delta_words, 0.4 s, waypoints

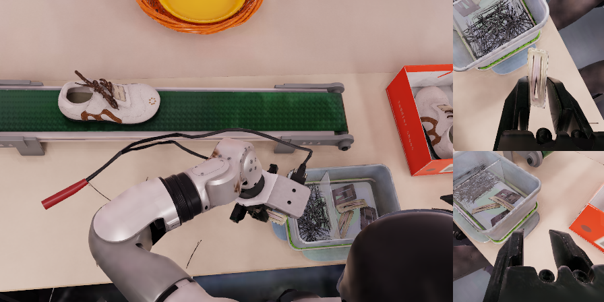R 469 748 251, -61 58 54, 68 2 74, 26. L 160 760 230, 43 89 -15, -40 3 -92, 16. Camera 852, 11 91 40, 99 -12 0

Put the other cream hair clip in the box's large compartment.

R right 0 tipaway 0 close 1 L right 3 up 5 away 2 ccw 1 tipright 1 close 16
